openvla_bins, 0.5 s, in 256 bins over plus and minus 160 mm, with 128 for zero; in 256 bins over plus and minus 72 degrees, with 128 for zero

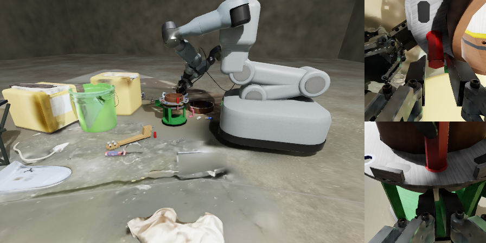R -35 -176 1531, -26 74 -62, -96 -12 25, 8. L -33 -239 1493, -42 66 63, -60 32 -73, 22. Camera 603, 0 -92 -40

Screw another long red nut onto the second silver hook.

128 128 128 128 128 128 0 128 127 128 128 128 128 29
